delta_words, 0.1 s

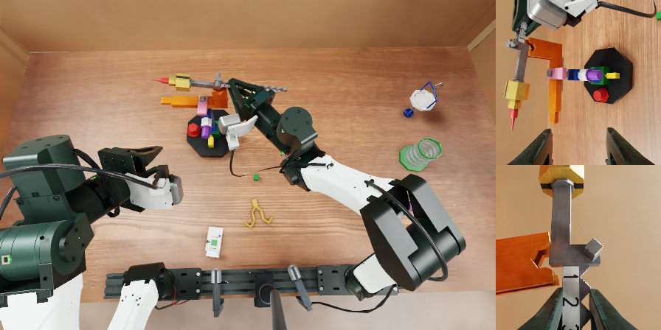R -35 519 361, -69 -9 72, 16 -99 2, 18. L -169 470 170, 41 63 66, 2 71 -70, 36. Camera 785, -1 95 32, 100 1 0

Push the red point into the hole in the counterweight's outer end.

R down 3 tipright 2 close 13 L right 0 tipaway 0 open 1
